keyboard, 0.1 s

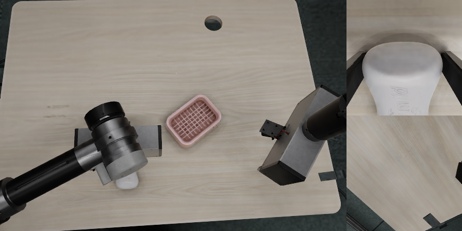R 229 569 108, 0 100 -1, 56 1 83, 82. L -74 663 116, 0 100 0, 100 0 5, 52. Camera 679, 4 95 30, 100 -5 0

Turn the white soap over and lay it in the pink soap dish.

R> a5 w3 L> d1 x9
